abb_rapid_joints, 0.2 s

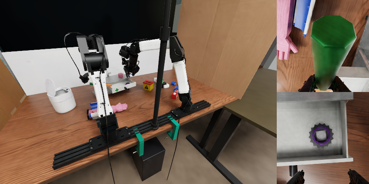R joints 38 109 101 -61 14 26, 376 -11 192, 41 0 -91, 15 -99 7, 46. L joints 1 102 94 -80 11 -99, 334 223 193, 3 -18 -98, 99 17 -1, 15. Camera -386 284 528, 77 -37 -51, -43 -90 0
T_ROB_R: MoveAbsJ [37.8,109.2,100.5,-60.7,14.4,25.9], vmax, fine, tool0;
T_ROB_R: g_MoveTo 45.5;
T_ROB_L: MoveAbsJ [0.9,102.2,93.8,-80.1,11.1,-99.1], vmax, fine, tool0;
T_ROB_L: g_MoveTo 14.9;

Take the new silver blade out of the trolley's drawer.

T_ROB_R: MoveAbsJ [31.7,127.2,127.5,-79.4,2.6,17.4], vmax, fine, tool0;
T_ROB_R: g_MoveTo 46.3;
T_ROB_L: g_MoveTo 0.0;
